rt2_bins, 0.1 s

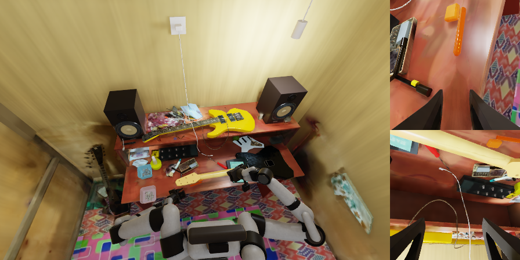R 358 -185 310, 56 26 -78, -43 90 -1, 63. L 344 146 34, 59 -60 -53, -80 -38 -46, 29. Camera -57 76 1228, 64 -4 -77, -6 -100 0

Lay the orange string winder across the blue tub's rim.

0 128 128 128 128 128 128 74 127 127 126 128 129 128 171
